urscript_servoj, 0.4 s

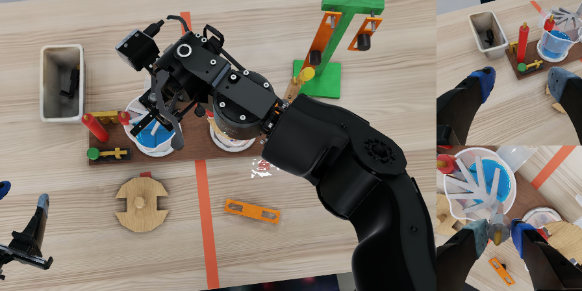R joints 64 4 -70 55 59 -8 -74, 370 20 164, 16 17 -97, 62 -78 -3, 19. L joints 46 -62 -8 103 -48 -14 -11, 259 238 190, 82 -42 -40, -45 -89 1, 50. Camera 132 -15 817, 24 -4 -97, -15 -99 0
servoj([1.1108, 0.0773, -1.2131, 0.9594, 1.0370, -0.1391, -1.2868]) # right
rq_move(204) # right
servoj([0.7973, -1.0738, -0.1483, 1.7900, -0.8363, -0.2522, -0.1895]) # left
rq_move(118) # left

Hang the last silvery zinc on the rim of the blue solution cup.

servoj([1.0606, 0.0595, -1.2355, 0.8919, 1.0175, -0.1284, -1.2197]) # right
rq_move(255) # right
rq_move(117) # left
